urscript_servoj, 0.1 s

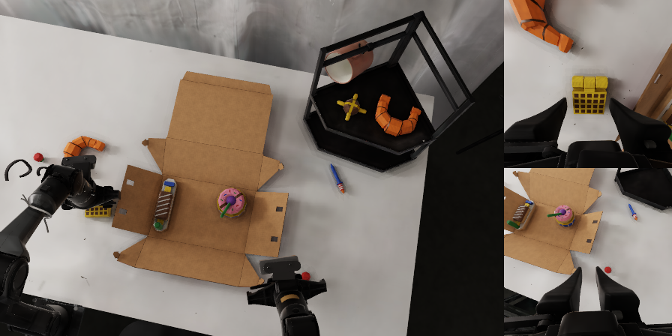R joints 23 51 -37 2 48 -2, 208 -213 162, 47 18 -86, 36 -93 0, 25. L joints -4 100 -55 -2 50 -15, 296 283 40, -1 0 -100, 25 -97 0, 76. Camera 122 -165 1272, 27 6 -96, 21 -98 0
servoj([0.3975, 0.8926, -0.6385, 0.0412, 0.8395, -0.0411]) # right
rq_move(191) # right
servoj([-0.0642, 1.7442, -0.9682, -0.0411, 0.8684, -0.2655]) # left
rq_move(62) # left

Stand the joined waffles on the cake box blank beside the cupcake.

rq_move(189) # right
servoj([0.0011, 1.7064, -1.0215, -0.1056, 0.9713, -0.2863]) # left
rq_move(61) # left
